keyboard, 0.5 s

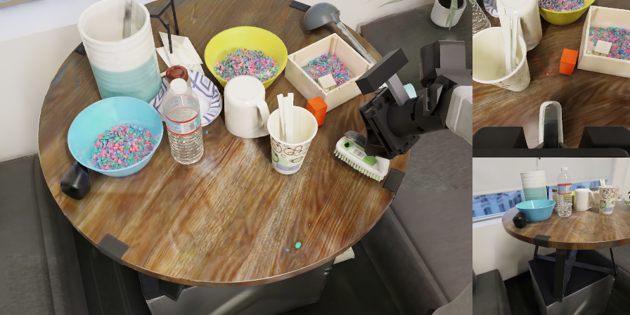R 243 705 506, -46 78 42, 70 3 71, 17. Camera 792, 0 82 57, 100 0 0

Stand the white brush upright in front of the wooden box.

> f32 s7 k2 x17
